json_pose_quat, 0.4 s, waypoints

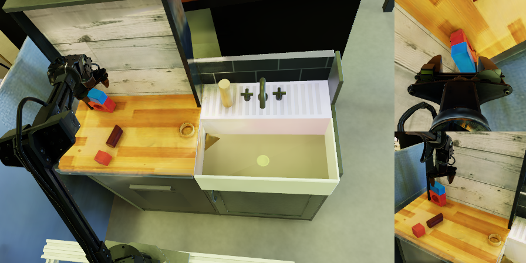R 414 205 120, 22 30 -93, -79 61 0, 54. Camera 11 -251 700, 44 24 -87, 15 -97 -19
{"arm": {"position": [0.414, 0.205, 0.120], "rotation": [0.170, -0.434, 0.880, 0.086], "gripper": 0.054}}

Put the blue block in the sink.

{"arm": {"position": [0.417, 0.216, 0.118], "rotation": [0.175, -0.436, 0.878, 0.087], "gripper": 0.055}}
